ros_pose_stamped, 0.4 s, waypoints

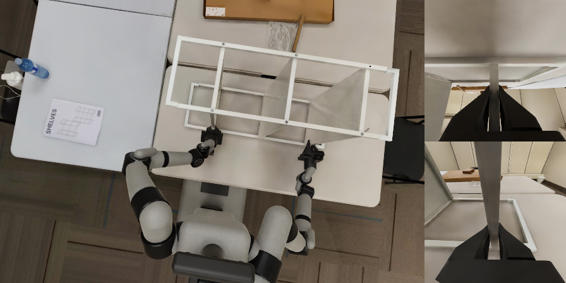R 402 -423 76, 97 2 -23, 2 -100 0, 15. L 404 64 65, 70 1 -71, 0 100 0, 15. Camera 227 38 1309, 8 2 -100, 15 -99 0
right_pose: {position: {x: 0.4018, y: -0.4232, z: 0.0759}, orientation: {x: -0.783, y: -0.006, z: -0.621, w: 0.007}}
right_gripper: {position: 0.0148}
left_pose: {position: {x: 0.4036, y: 0.0638, z: 0.0652}, orientation: {x: -0.001, y: 0.926, z: 0.003, w: 0.378}}
left_gripper: {position: 0.0148}

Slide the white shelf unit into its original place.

right_pose: {position: {x: 0.4120, y: -0.4373, z: 0.0832}, orientation: {x: -0.778, y: -0.003, z: -0.629, w: 0.006}}
right_gripper: {position: 0.0000}
left_pose: {position: {x: 0.4117, y: 0.0448, z: 0.0719}, orientation: {x: 0.000, y: 0.922, z: -0.009, w: 0.387}}
left_gripper: {position: 0.0000}
